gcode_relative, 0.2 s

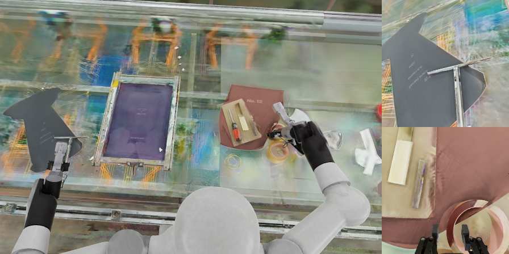R 585 -356 62, 39 18 -90, 42 -91 0, 35. L 356 685 83, 61 38 -69, 7 -90 -43, 31. Camera 23 53 1254, 43 1 -90, 6 -100 1

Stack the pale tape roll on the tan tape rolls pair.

T1 G91 G1 X-0.2 Y0.3 Z-3.8 A0.0 B0.0 C0.0 S34.6
T2 G91 G1 X0.0 Y0.0 Z0.0 A0.0 B0.0 C0.0 S30.9
